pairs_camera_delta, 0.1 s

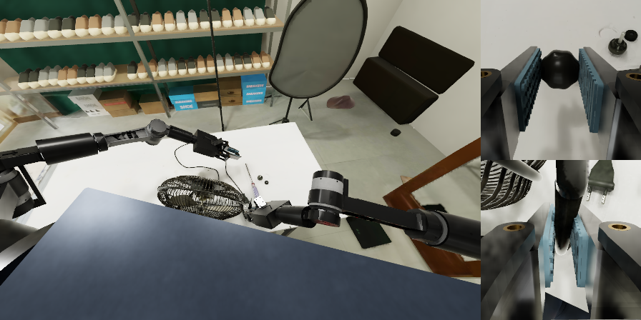R 34 199 637, -38 24 89, 83 -34 45, 10. L -21 -26 778, 79 27 55, 13 81 -58, 25. Base. Head 13 54. Camera 728, 0 -58 -81

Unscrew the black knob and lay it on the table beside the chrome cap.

R: position x=+0 y=+0 z=+0 rotation rx=+0.0 ry=+0.0 rz=+0.0 grip=-10 | L: position x=+46 y=+8 z=+12 rotation rx=-0.1 ry=-0.7 rz=+0.6 grip=-11 | base forward=+0 left=+0 turn_left=+0.0
